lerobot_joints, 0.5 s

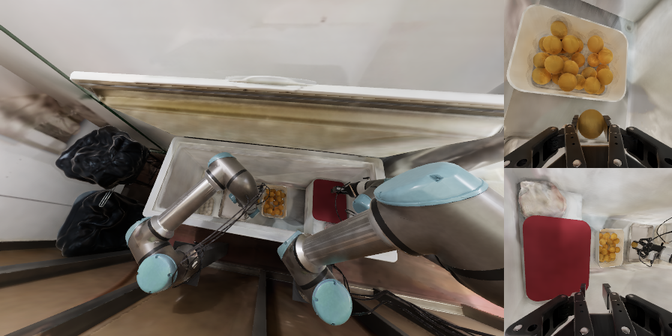R joints 43 -61 130 -150 -71 -48, 430 -453 529, 15 33 -93, 2 94 33, 31. L joints 51 -3 97 -182 -106 -138, 399 13 161, -22 -18 -96, -97 -9 24, 43. Camera 172 -72 1448, 36 11 -92, 11 -99 -8
{"right_j1.pos": 43.0, "right_j2.pos": -60.6, "right_j3.pos": 130.0, "right_j4.pos": -150.0, "right_j5.pos": -71.0, "right_j6.pos": -48.4, "right_grip.pos": 36, "left_j1.pos": 51.1, "left_j2.pos": -3.0, "left_j3.pos": 97.5, "left_j4.pos": -181.9, "left_j5.pos": -106.4, "left_j6.pos": -137.5, "left_grip.pos": 49}

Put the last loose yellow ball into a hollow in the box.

{"right_j1.pos": 43.0, "right_j2.pos": -60.6, "right_j3.pos": 130.0, "right_j4.pos": -150.0, "right_j5.pos": -71.0, "right_j6.pos": -48.4, "right_grip.pos": 35, "left_j1.pos": 43.1, "left_j2.pos": 2.9, "left_j3.pos": 81.0, "left_j4.pos": -174.4, "left_j5.pos": -113.6, "left_j6.pos": -133.0, "left_grip.pos": 4}
